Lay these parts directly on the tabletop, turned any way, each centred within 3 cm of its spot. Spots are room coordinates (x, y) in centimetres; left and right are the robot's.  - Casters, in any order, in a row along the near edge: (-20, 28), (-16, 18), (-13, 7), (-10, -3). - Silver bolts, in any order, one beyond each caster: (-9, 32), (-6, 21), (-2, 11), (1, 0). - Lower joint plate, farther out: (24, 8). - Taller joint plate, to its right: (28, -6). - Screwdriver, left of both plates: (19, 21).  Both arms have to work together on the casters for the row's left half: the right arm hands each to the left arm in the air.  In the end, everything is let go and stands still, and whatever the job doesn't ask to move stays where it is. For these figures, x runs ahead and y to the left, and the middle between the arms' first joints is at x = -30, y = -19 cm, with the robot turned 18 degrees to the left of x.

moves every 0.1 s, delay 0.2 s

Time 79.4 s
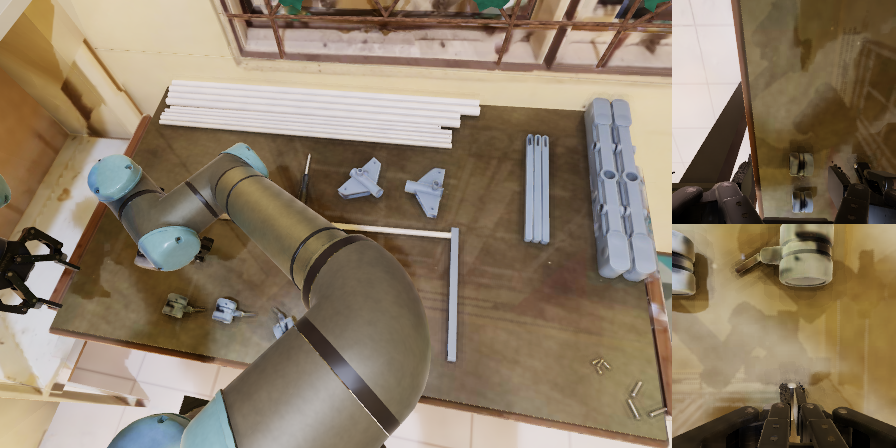C563 R408695334500600500402499520006 L367659304542591492520500598066

R500502499
hold
hold
hold
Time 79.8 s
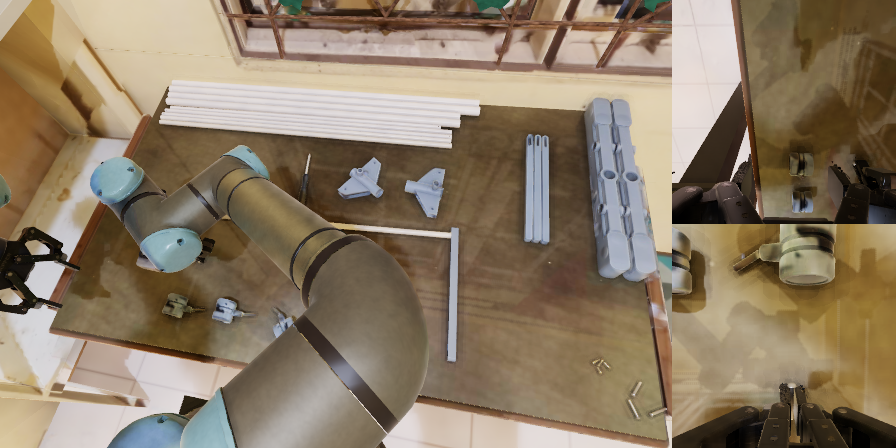C563 R408696334500600500402500520006 L367659304542591492520500598066

R499500500500500500514
R499500500500500500512
R499500500500500500512
hold
hold
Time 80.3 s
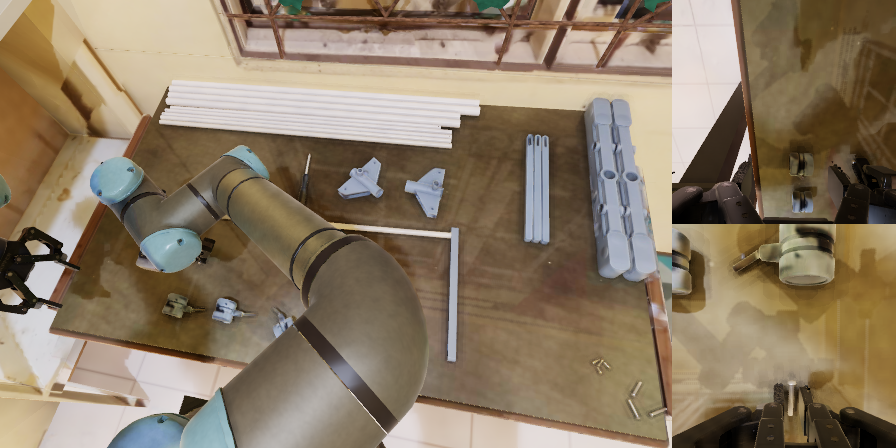C563 R408696334500600500402500520017 L367659304542591492520500598066

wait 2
R500492500
R501484500
R513469496
R525459492
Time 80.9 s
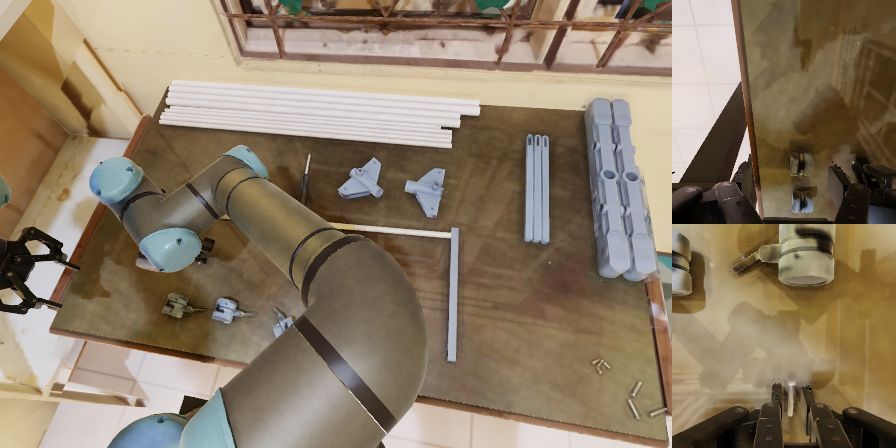C563 R408696333500600500402500520018 L367659304542591492520500598066

R549464484501501500500
R563474480500503500500
R573485477501504500500
R573490477500505501500
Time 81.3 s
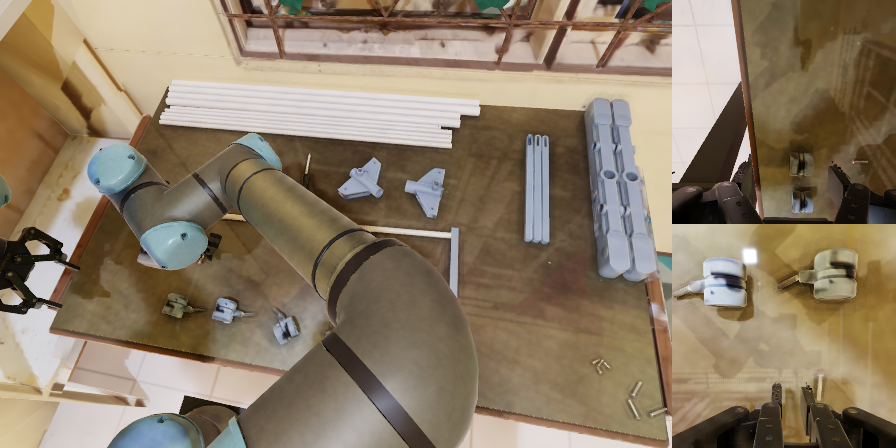C563 R419684329500600500402500521018 L367659304542591492520500598066

R573495475501505500500
R574496476500506500500
R574497476501506500500
R574497477500506501500
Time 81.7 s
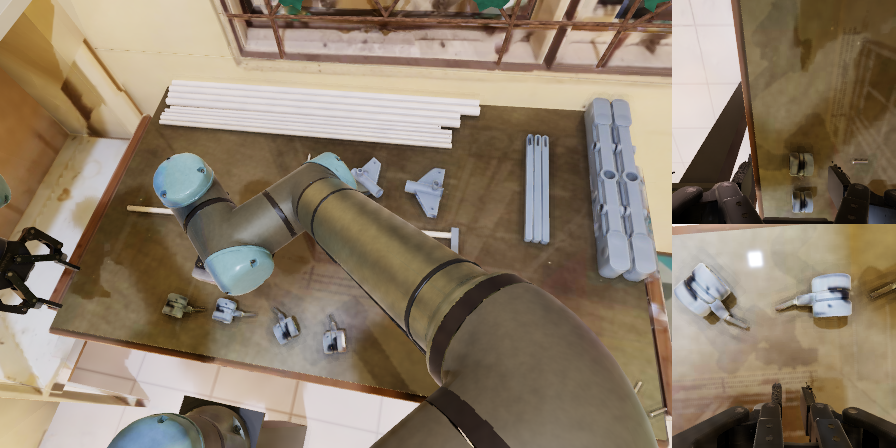C563 R443682322500600500403500526018 L367659304542591492520500598066

R573497476500506501500
R573497475500507500500
R574498475501508500500
R574498476501508500500
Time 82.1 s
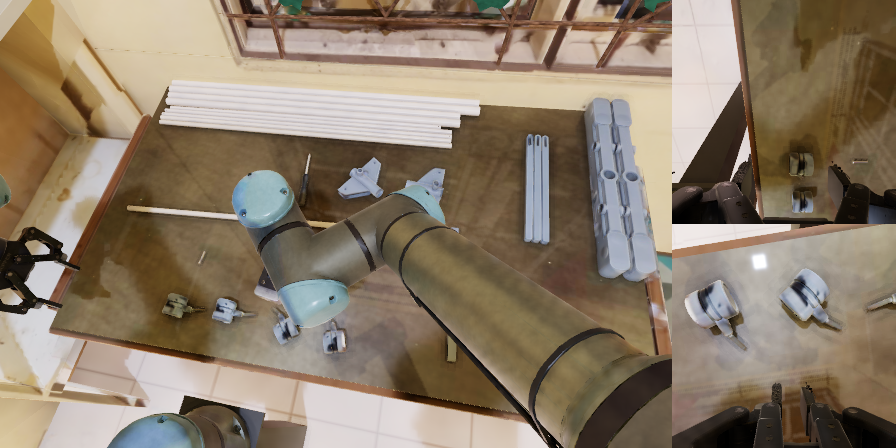C563 R474681312500600500406500534018 L367659304542591492520500598066

R574498476501507500500
R573497475500507500500
R574498475500507500500
R574498475500508500500
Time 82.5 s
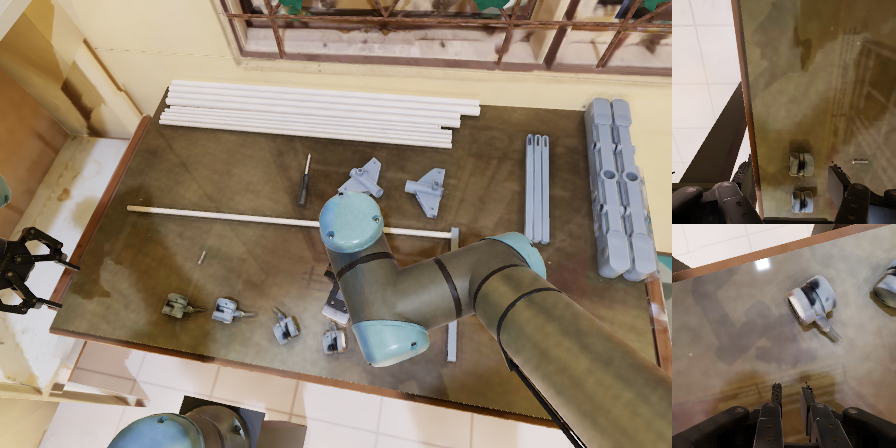C563 R501680303500600500410500543018 L367659304542591492520500598066

R574499475500508500500
R573498475500508500500
R574499475500507500500
R573499475501507500500
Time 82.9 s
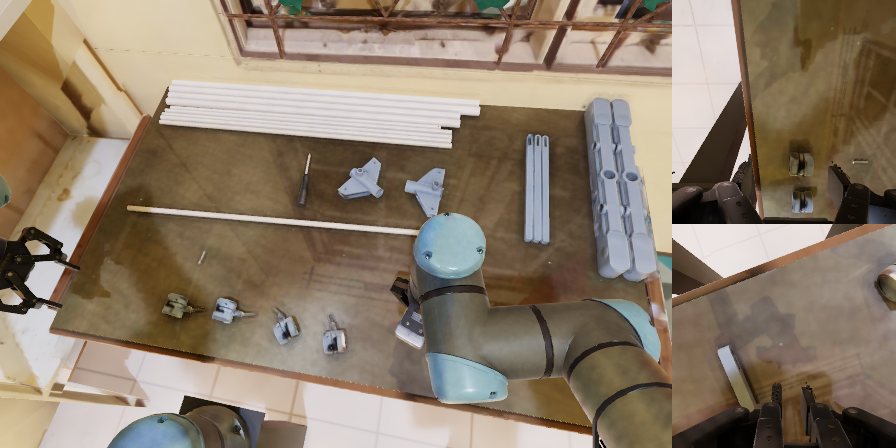C563 R525680296500600500414500551018 L367659304542591492520500598066

R574499475501507500500
R573499474500507500500
R573499474500506500500
R573499474500505500500
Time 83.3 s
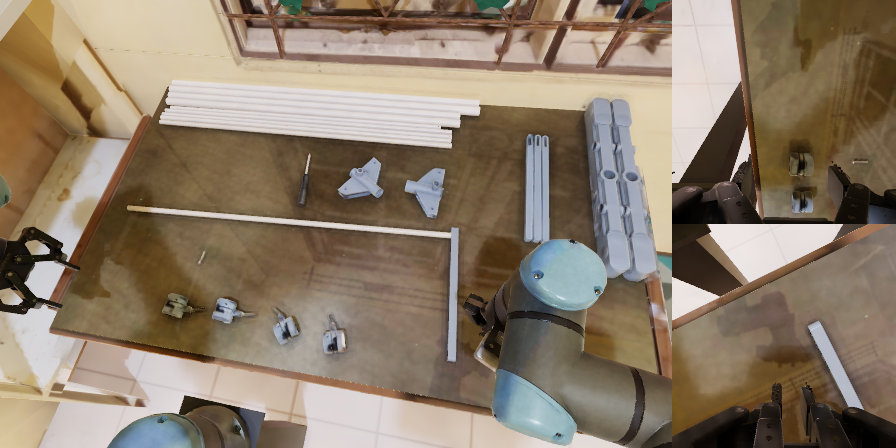C563 R556679286500600501420500560018 L367659304542591492520500598066

R573499475500505500500
R573500475500505500500
R573503474500505500500
R573505475500504500500
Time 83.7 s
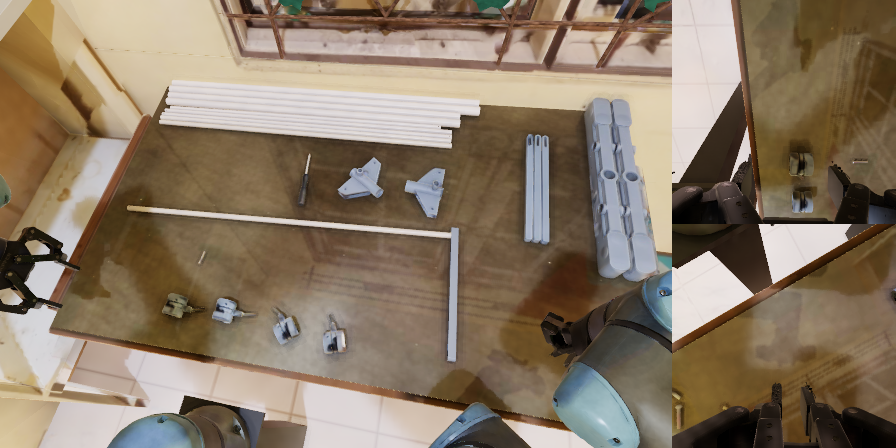C563 R584679277500600500424500565018 L367659304542591492520500598066

R565512478
R556517481
R534521488
R517520494
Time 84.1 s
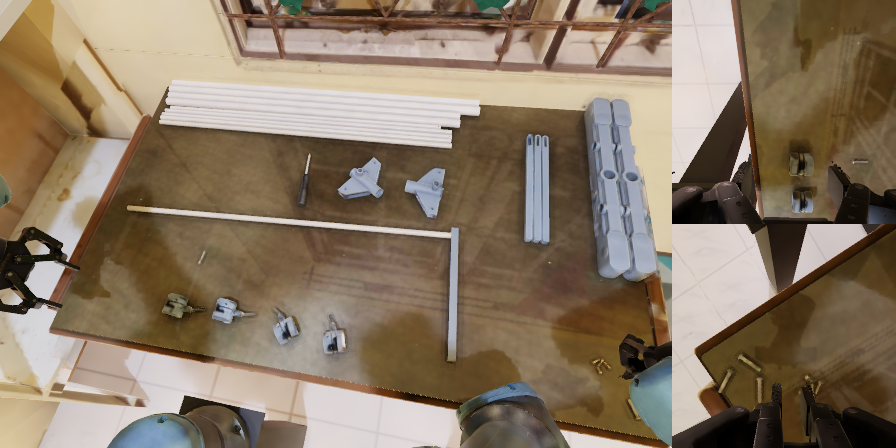C563 R609682269500600500427500568018 L367659304542591492520500598066

R503513499
R501505499
hold
hold
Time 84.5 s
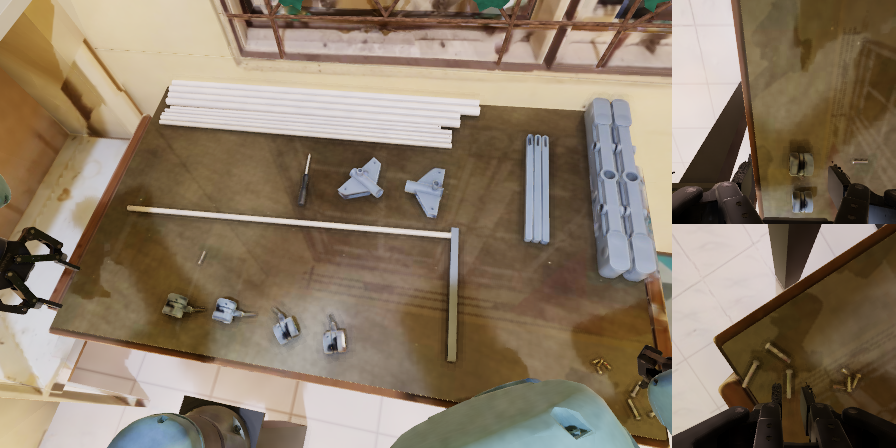C563 R616688267500600500427500568018 L367659304542591492520500598066

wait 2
R500508500
R500515500500499500500
R500521500
R499522500
R499518500
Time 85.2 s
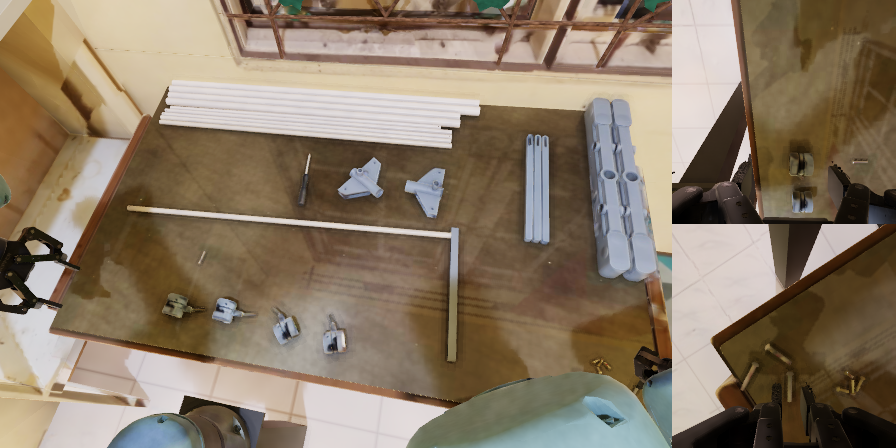C563 R616691267500600500427500568018 L367659304542591492520500598066

R499513500
R500507500
R500506500
R500503500
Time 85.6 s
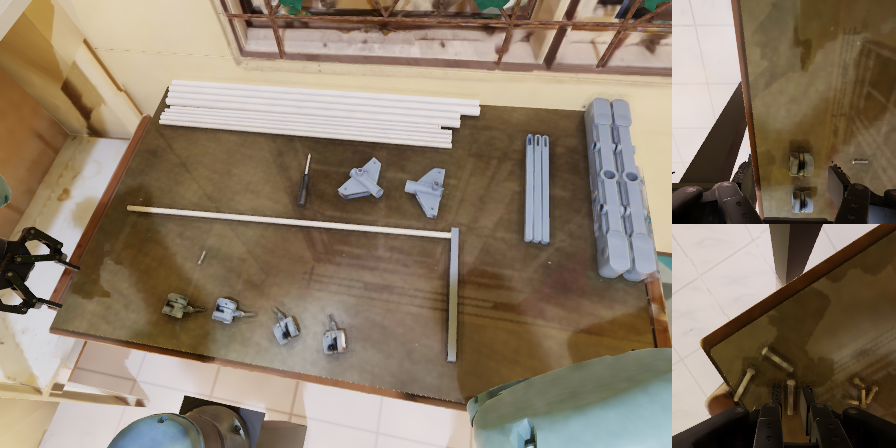C563 R616697266500600500426500568018 L367659304542591492520500598066

hold
hold
hold
R500500500500500500482
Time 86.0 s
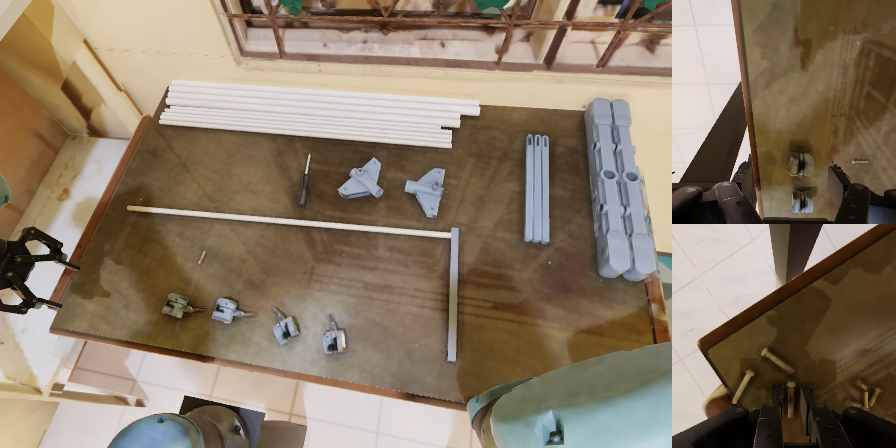C563 R616698266500600500426500568018 L367659304542591492520500598066

R500500500500500500482
R500500500500500500483
hold
hold
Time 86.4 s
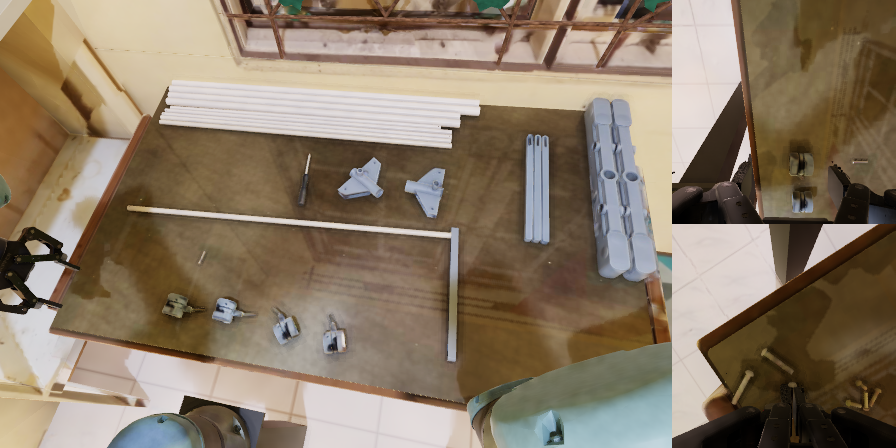C563 R616698266500600500426500568005 L367659304542591492520500598066

hold
R500494500
R500488500
R496474503
R490465505
R469464512
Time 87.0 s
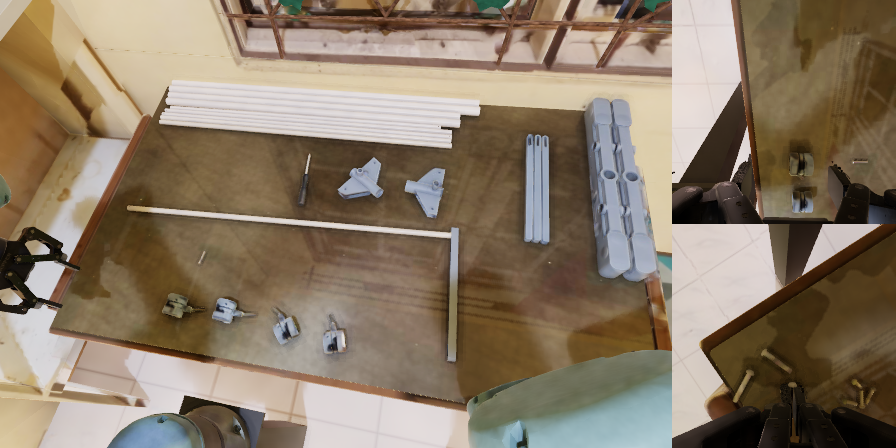C563 R616695266500600500426500568005 L367659304542591492520500598066

R452469517
R437481523
R433488524
R430496525
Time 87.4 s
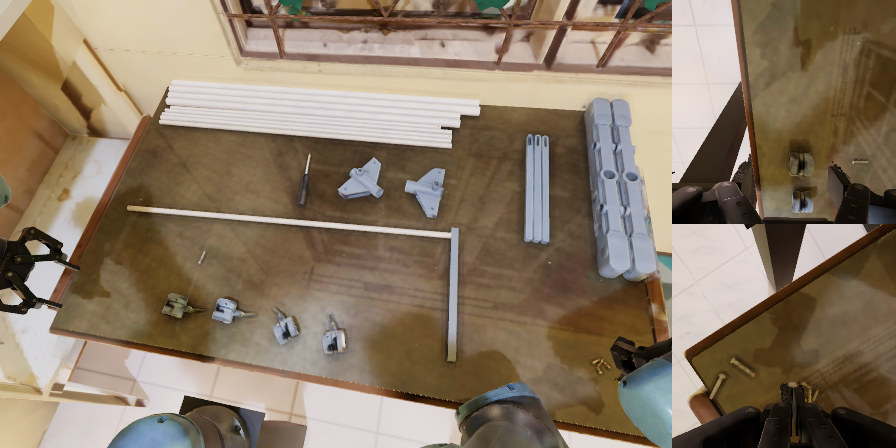C563 R603684271500600500426500568005 L367659304542591492520500598066

R429498524
R429501524
R430500524
R431499525
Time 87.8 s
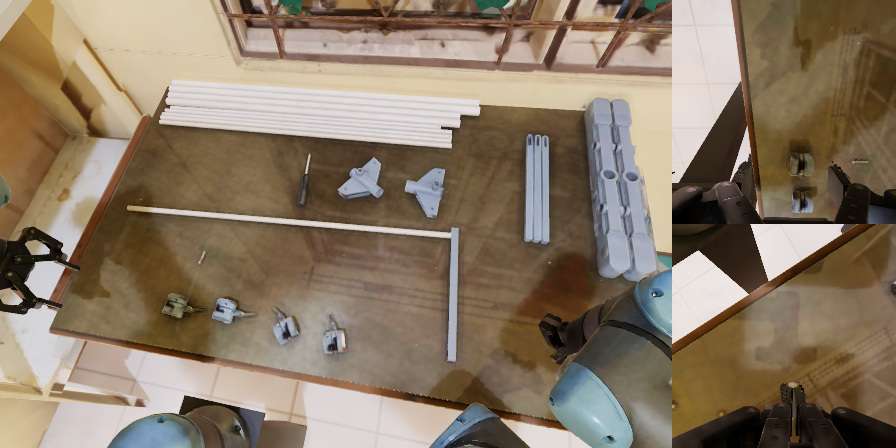C563 R577682280500600500426500568005 L367659304542591492520500598066

R431499525
R430500526
R429500526
R429500525
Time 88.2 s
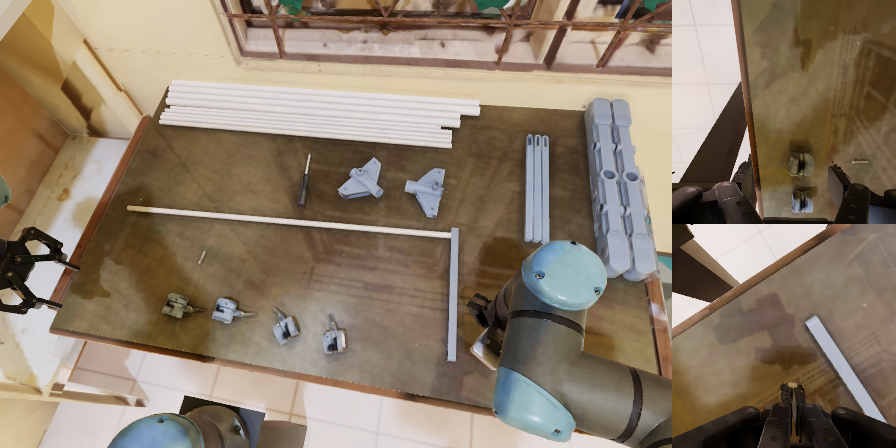C563 R551682288500600500426500568005 L367659304542591492520500598066

R430499525
R430499525
R430499526
R429500525
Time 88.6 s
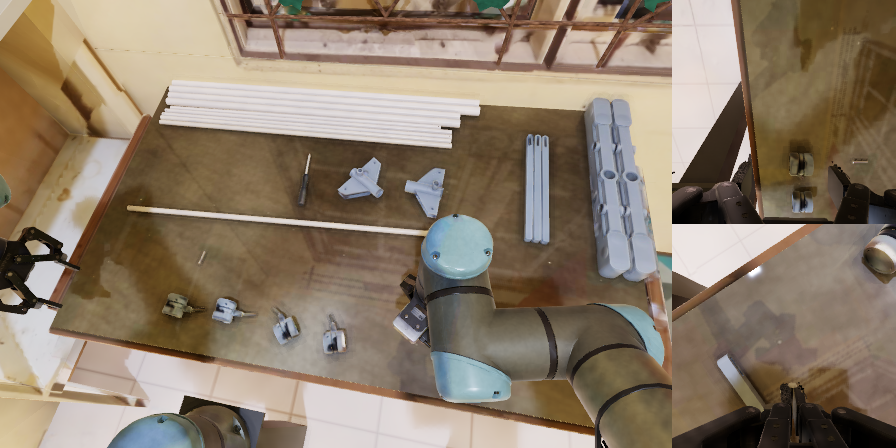C563 R524682297500600500426500568005 L367659304542591492520500598066

R429500526
R429500525
R429500525
R429501524
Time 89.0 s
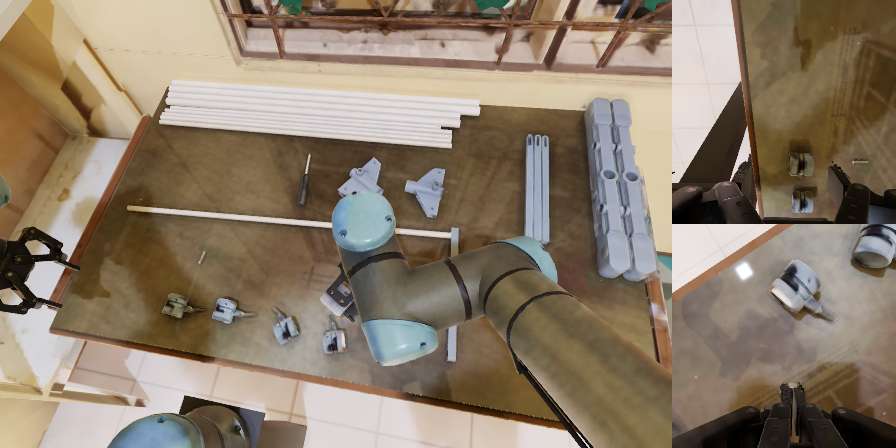C563 R501682305500600500426500568005 L367659304542591492520500598066

R429501525
R429501524
R429501525
R430506524
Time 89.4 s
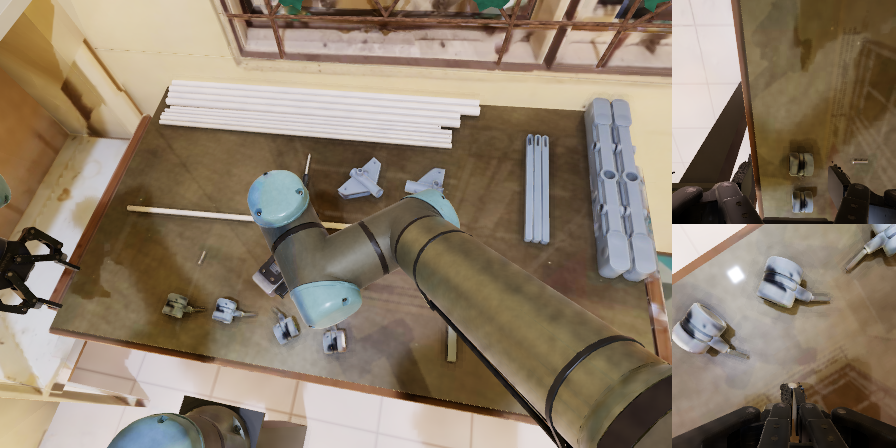C563 R472682315500600500426500568005 L367659304542591492520500598066

R430511524
R441520520
R451525517
R472527510
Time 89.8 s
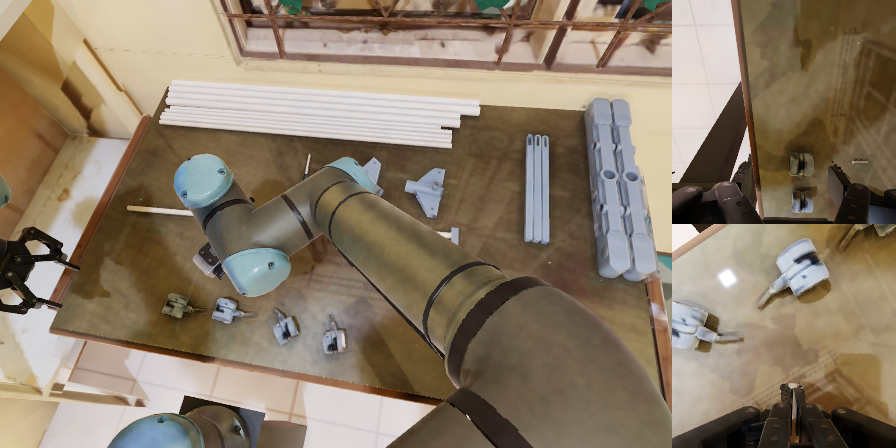C563 R446684323500600500426500568005 L367659304542591492520500598066

R483524506
R494519502
R496514501
R498508500
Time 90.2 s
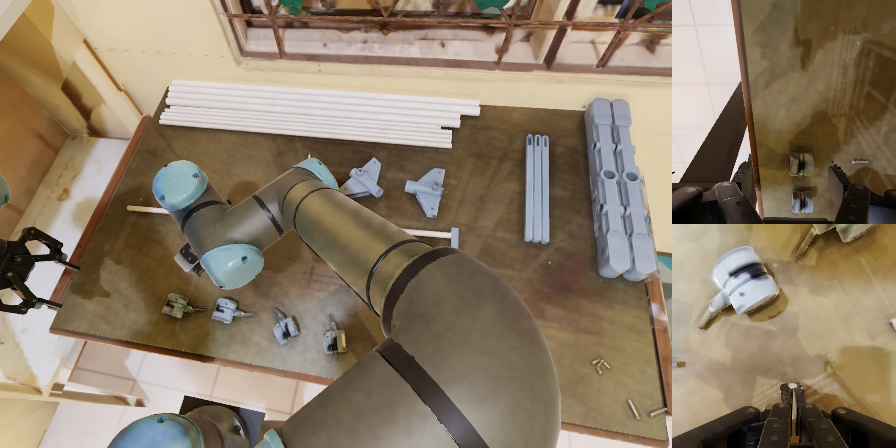C563 R436693327500600500426500568005 L367659304542591492520500598066

R499506500
R500504499
R500503500
hold
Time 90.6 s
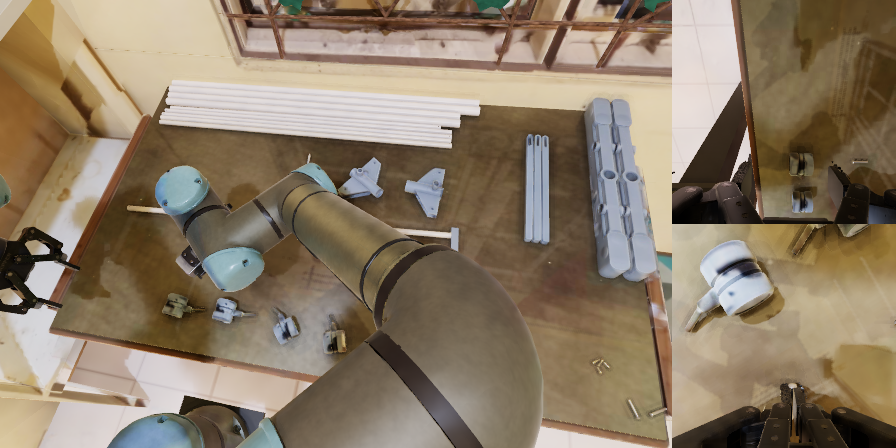C563 R435696327500600500426500568005 L367659304542591492520500598066

hold
hold
R500500500500500500514
R500500500500500500513
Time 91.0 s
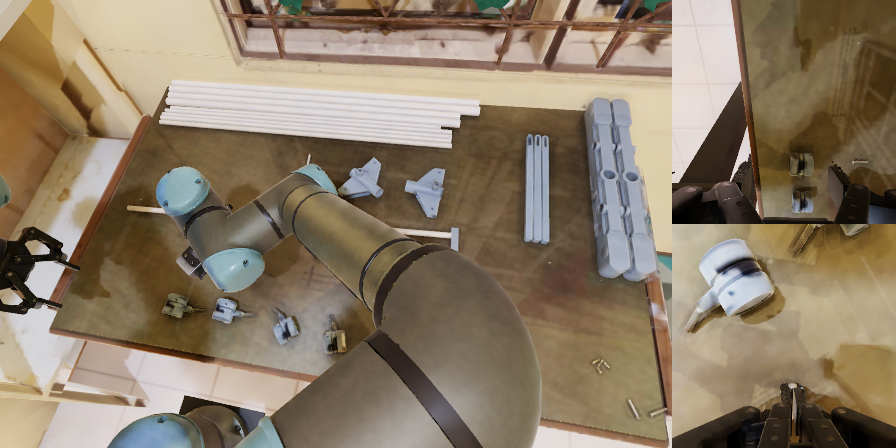C563 R435696327500600500426500568005 L367659304542591492520500598066

R500500500500500500513
hold
hold
hold
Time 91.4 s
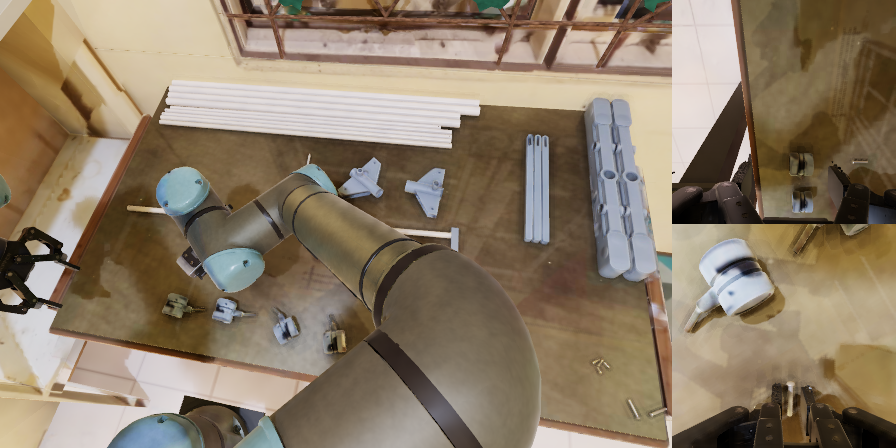C563 R435697327500600500426500568018 L367659304542591492520500598066

hold
R500492500
R500484500
R512469495
R524460491501499500500
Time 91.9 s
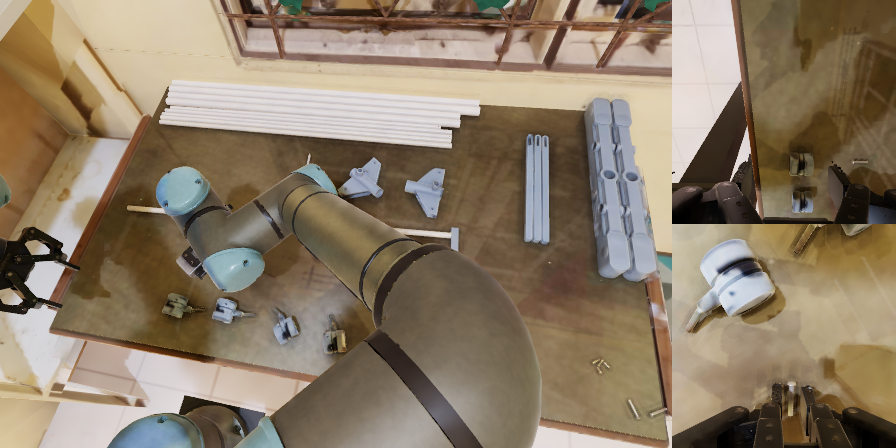C563 R435696327500600500426500568018 L367659304542591492520500598066

R547464482501496500500
R561475477501493500500
R572486472500491500500
R572491472500491500500
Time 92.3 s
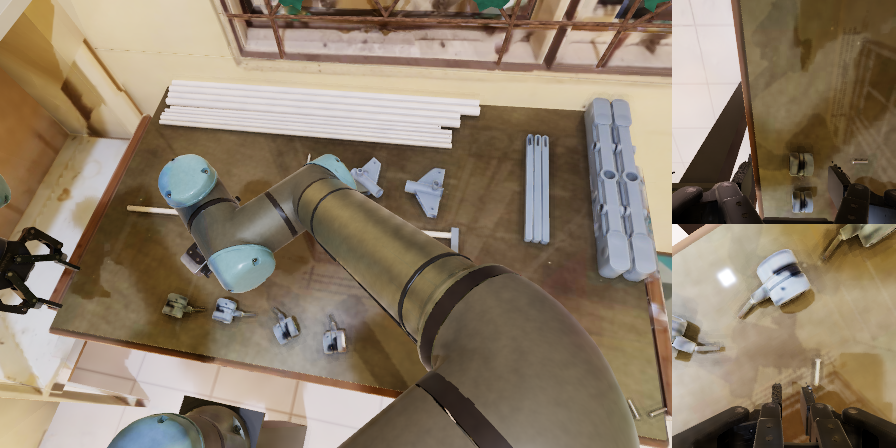C563 R446684323500600500424500565018 L367659304542591492520500598066

R572496472500490500500
R572497472501489500500
R572497472500487500500
R572497472500487500500
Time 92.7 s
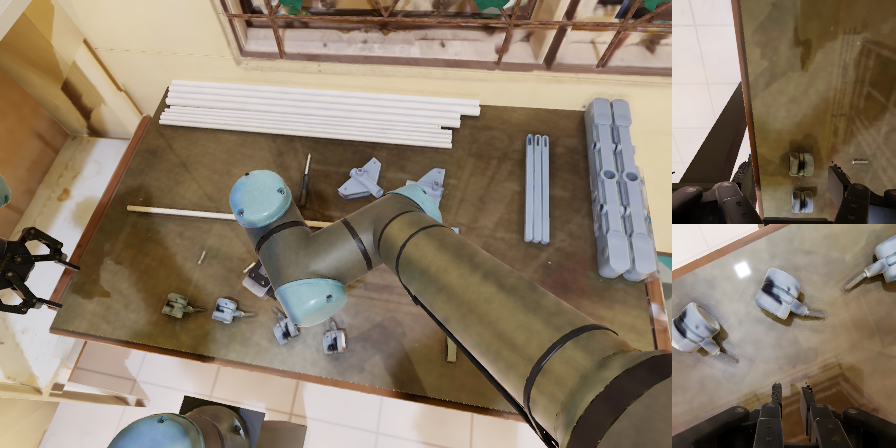C563 R470681314500600500418500557018 L367659304542591492520500598066

R572498472500486500500
R572498472501486500500
R573498472501485500500
R572498472500486500500
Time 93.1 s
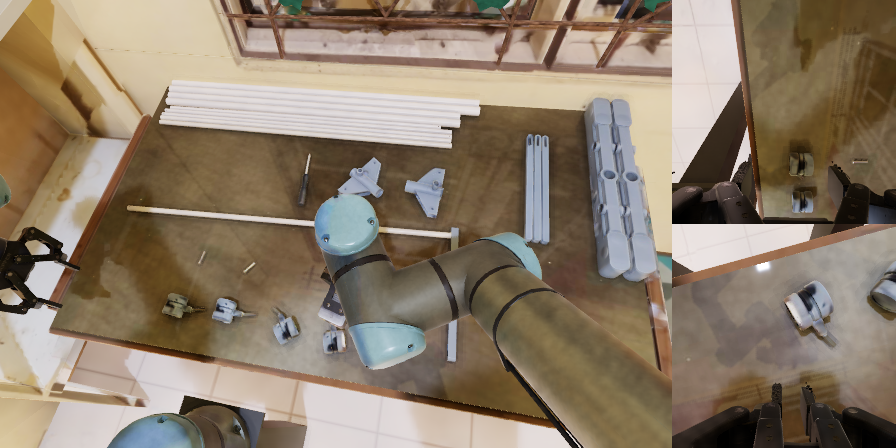C563 R500681302500600500408500540018 L367659304542591492520500598066

R572498471500485500500
R572498471500485500500
R572498471500485500500
R572499472500486500500
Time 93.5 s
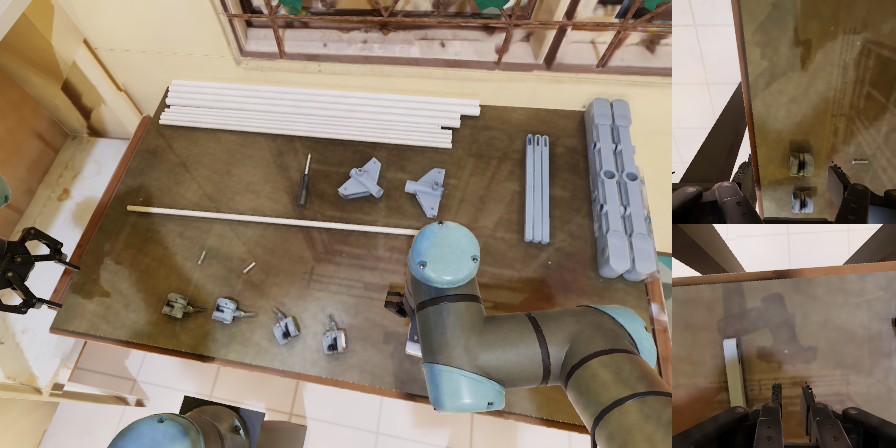C563 R527680292500600500402500522018 L367659304542591492520500598066

R572499472500486500500
R572499471500487500500
R571499471500487500500
R571499471500488500500
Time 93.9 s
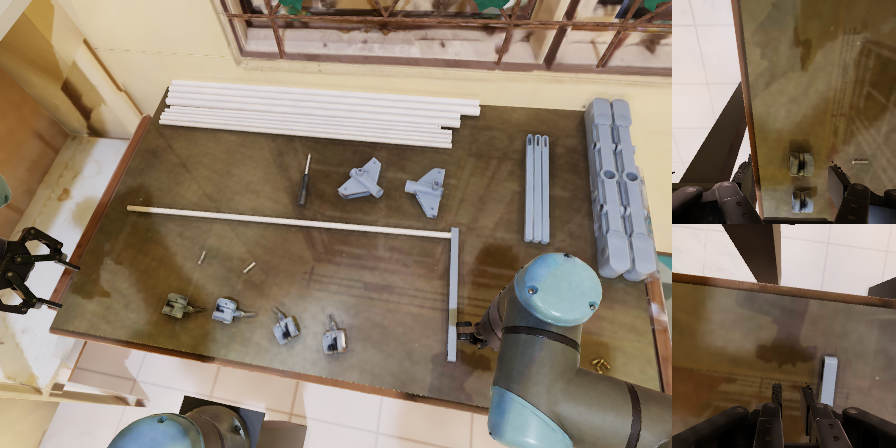C563 R554680282500600500400500504018 L367659304542591492520500598066

R572499471500489500500
R572499470500490500500
R571502470500491500500
R571505471500491500500
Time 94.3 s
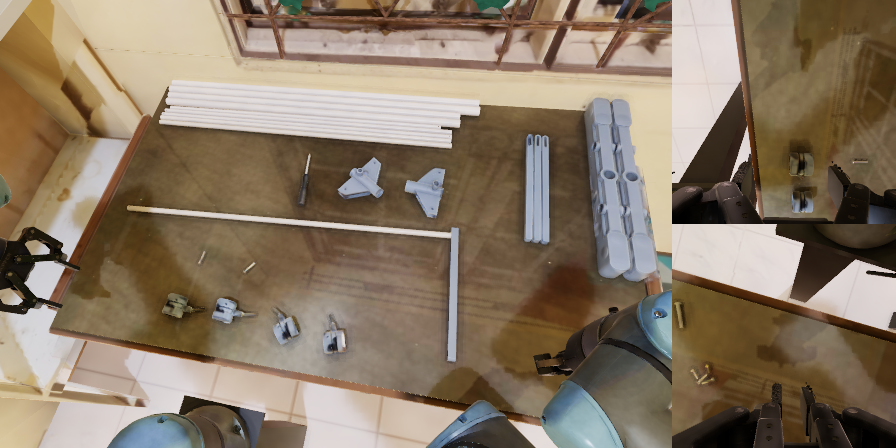C563 R581679272500600500401500489018 L367659304542591492520500598066

R563513475500494500500
R555518478500497500500
R532521487
R516520493
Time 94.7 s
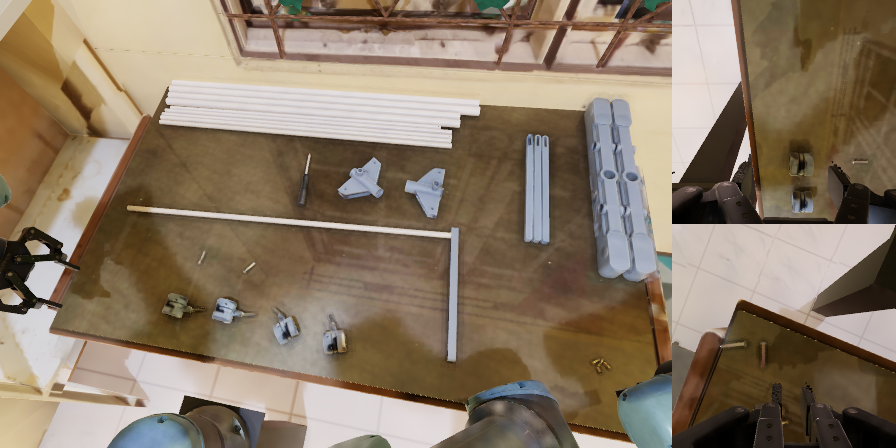C563 R606682262500600500402500479018 L367659304542591492520500598066

R503512498
R501506499
hold
hold
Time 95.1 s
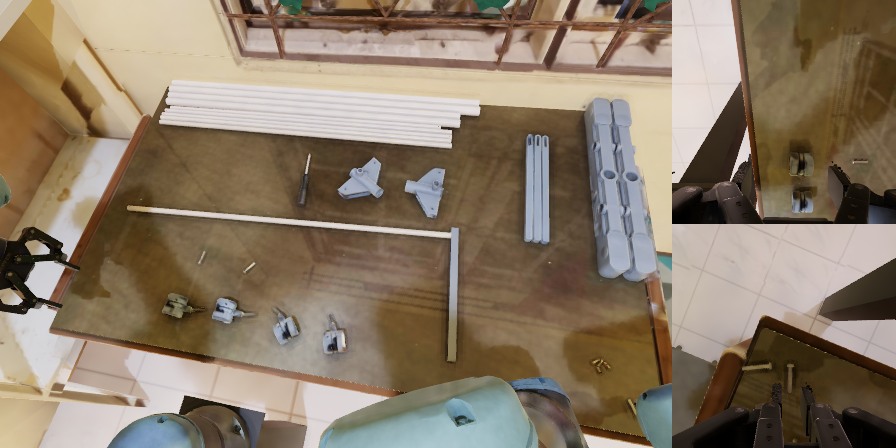C563 R613688260500600500402500479018 L367659304542591492520500598066

hold
hold
R500507500
R500514501500501501500
R499521501
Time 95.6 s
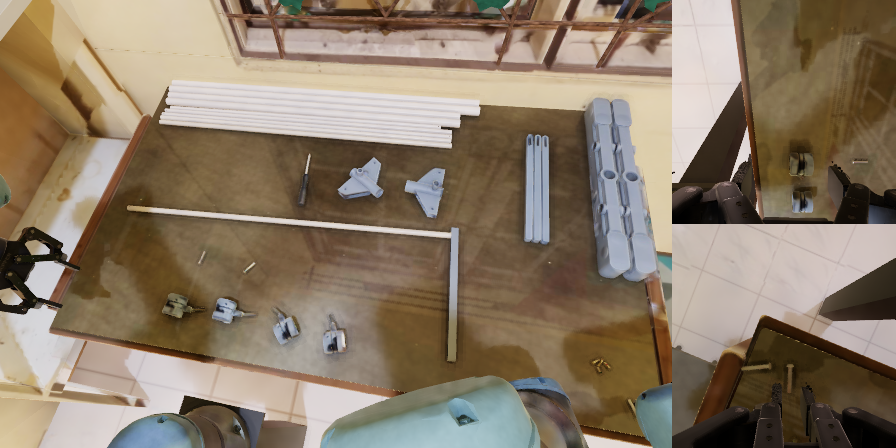C563 R613688260500600500402500479018 L367659304542591492520500598066

R499522501
R499517500
R500512500
R500507500
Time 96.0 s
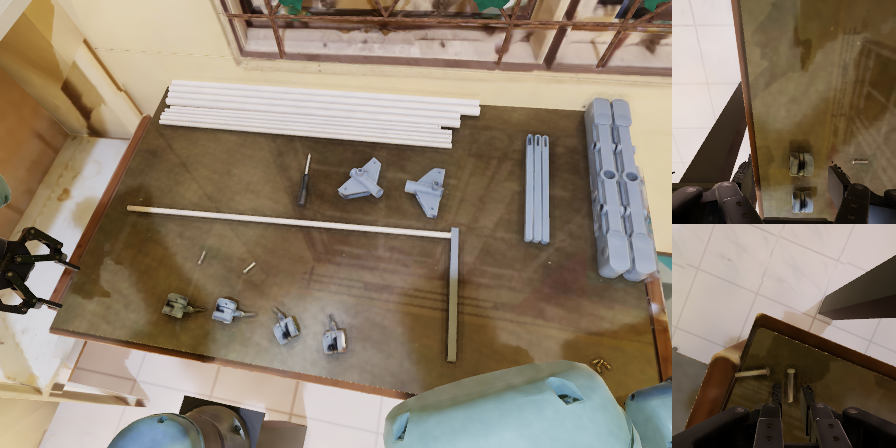C563 R612695260499600500402499480018 L367659304542591492520500598066

R500506500
R500503500
hold
hold
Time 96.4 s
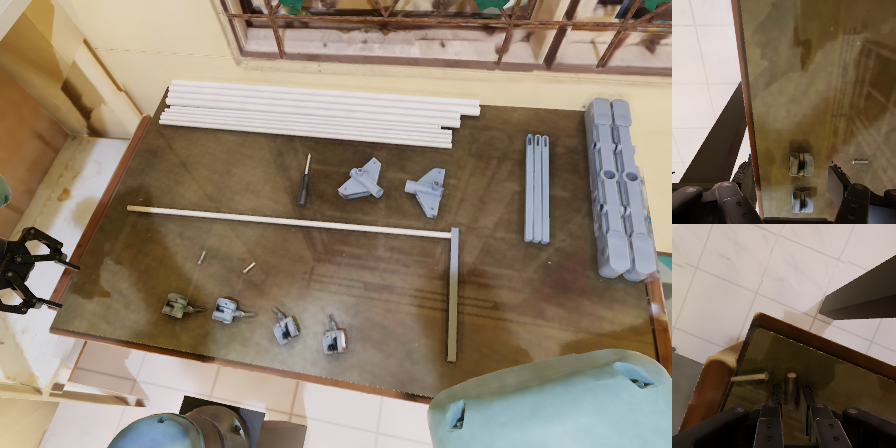C563 R612698260499600500402499480018 L367659304542591492520500598066

hold
R500500500500500500482
R500500500500500500482
R500500500500500500483
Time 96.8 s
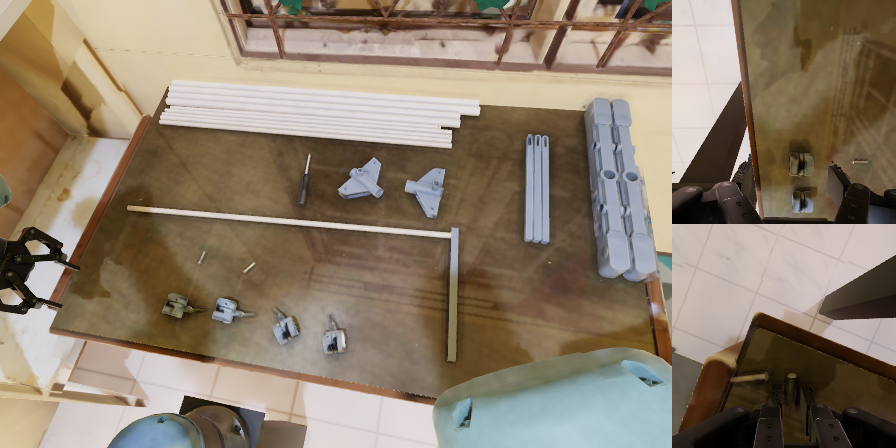C563 R612698260499600500402499480018 L367659304542591492520500598066

R500500500500500500495
R500500500500500500495
R500500500500500500495
R500494500
R500488500
R495473503
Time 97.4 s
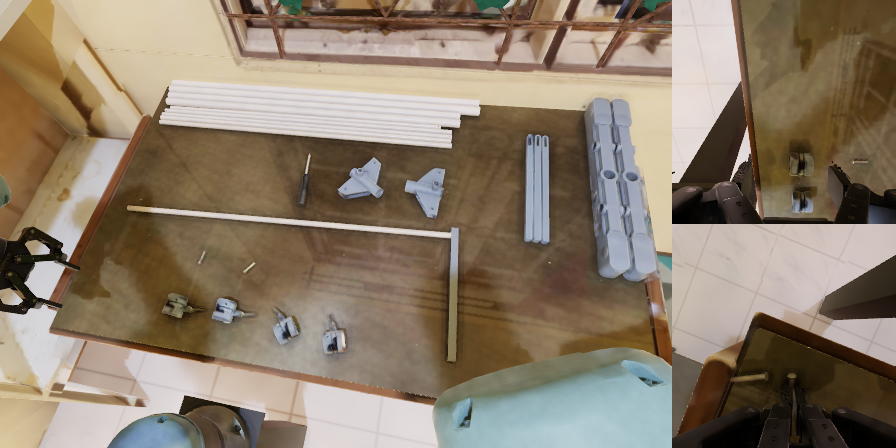C563 R612698260499600500402499480005 L367659304542591492520500598066

R490464505
R470463515
R453470522
R437481529
